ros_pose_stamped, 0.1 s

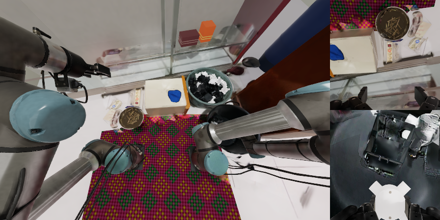R 217 -621 -164, 0 0 -100, 100 -8 0, 52. L 370 313 417, 48 -1 -88, -2 100 -2, 87. Camera 67 9 747, 38 1 -93, 2 -100 -1
right_pose: {position: {x: 0.2166, y: -0.6209, z: -0.1644}, orientation: {x: -0.734, y: -0.679, z: 0.001, w: 0.002}}
right_gripper: {position: 0.0517}
left_pose: {position: {x: 0.3697, y: 0.3125, z: 0.4165}, orientation: {x: -0.011, y: 0.969, z: -0.006, w: 0.248}}
left_gripper: {position: 0.0874}

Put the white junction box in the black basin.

right_pose: {position: {x: 0.2166, y: -0.6207, z: -0.1674}, orientation: {x: -0.734, y: -0.679, z: 0.001, w: 0.002}}
right_gripper: {position: 0.0117}
left_gripper: {position: 0.0468}
